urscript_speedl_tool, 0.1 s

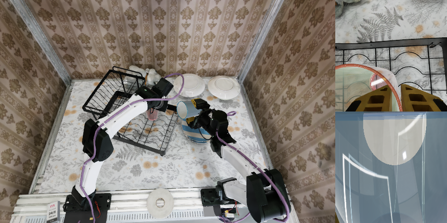R 119 713 498, -55 19 82, -21 91 -35, 77. L -32 762 559, 7 84 54, 94 12 -31, 8. Camera 924, 1 83 56, 100 -1 0

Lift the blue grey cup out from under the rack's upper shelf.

speedl(in_tool([0.000, 0.000, 0.000, 0.00, 0.00, 0.00]), a=5) # right
rq_move(162) # right
speedl(in_tool([-0.019, 0.020, 0.014, 0.01, -0.04, 0.02]), a=5) # left
rq_move(255) # left
